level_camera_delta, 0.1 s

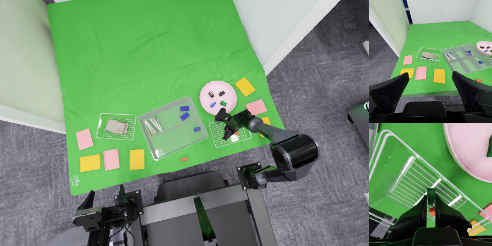R 239 863 166, 0 100 0, 57 0 82, 17. L -283 632 -107, -18 51 84, 98 3 19, 100. Camera 884, 0 97 22, 100 0 0

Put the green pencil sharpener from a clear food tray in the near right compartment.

R499498499499501500488 L500500500
